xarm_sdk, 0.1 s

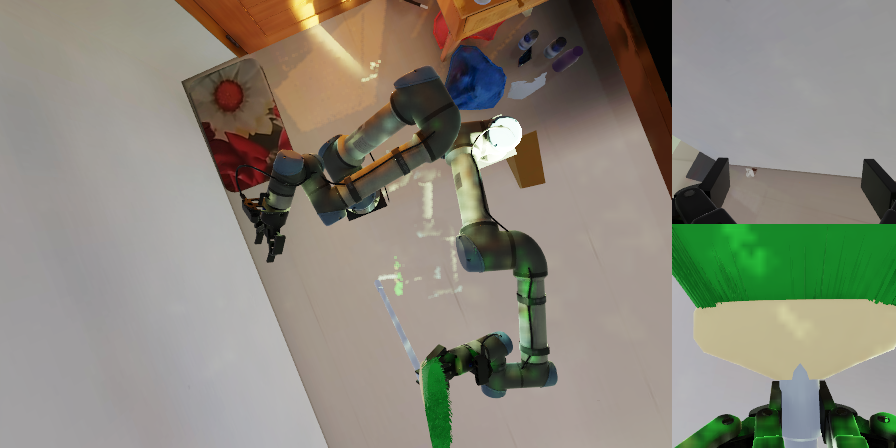R -550 282 904, 15 84 51, 95 -27 15, 24. L -68 583 840, -67 64 -38, 68 32 -66, 87. Camera -63 222 2140, 0 10 -100, -37 -92 -9
right.set_servo_cartesian([-549.9, 282.4, 903.9, 16.7, -57.5, -119.9])
right.set_gripper_position(234)
left.set_servo_cartesian([-67.7, 582.9, 840.3, -120.0, -40.7, 66.9])
left.set_gripper_position(848)

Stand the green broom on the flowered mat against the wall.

right.set_servo_cartesian([-550.0, 282.5, 903.9, 16.7, -57.5, -120.0])
right.set_gripper_position(5)
left.set_servo_cartesian([-106.8, 593.1, 855.2, -117.8, -43.8, 72.5])
